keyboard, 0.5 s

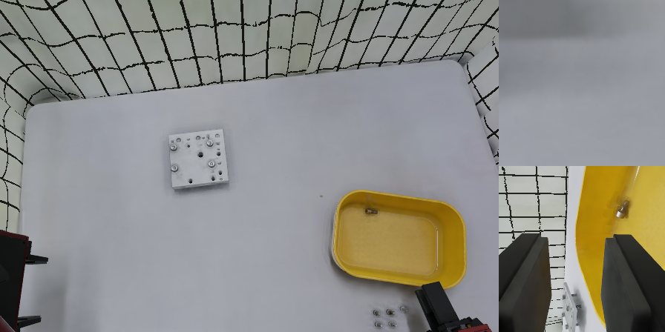R 312 596 -27, -18 30 94, 10 95 -29, 20. L -322 589 -19, 0 100 0, -5 0 100, 78. Camera 720, 3 95 30, 100 -3 0

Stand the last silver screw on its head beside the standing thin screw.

R> a16 f1 w48 k28 e11 j41 z9
